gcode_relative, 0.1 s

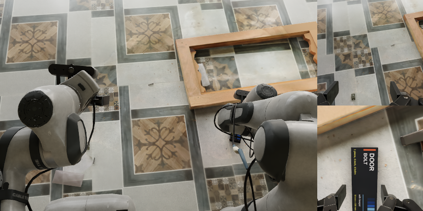R 409 -279 37, 0 0 -100, -14 -99 0, 64. L 346 292 399, 48 -2 -88, -2 -100 1, 89. Camera -2 57 1192, 39 1 -92, 6 -100 1

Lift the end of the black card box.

T1 G91 G1 X-0.3 Y-0.1 Z-1.2 A0.0 B0.0 C0.0 S65.2
